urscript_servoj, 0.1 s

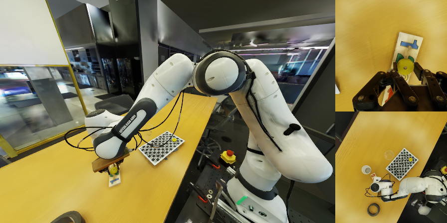R joints 23 38 14 -99 -14 136 53, 545 387 35, 0 0 -100, 16 99 0, 37. Camera 108 454 556, 60 -67 -43, -74 -67 3
servoj([0.3981, 0.6668, 0.2424, -1.7343, -0.2394, 2.3800, 0.9227])
rq_move(142)

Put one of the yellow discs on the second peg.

servoj([0.4008, 0.6957, 0.2386, -1.7164, -0.2455, 2.3902, 0.9240])
rq_move(255)
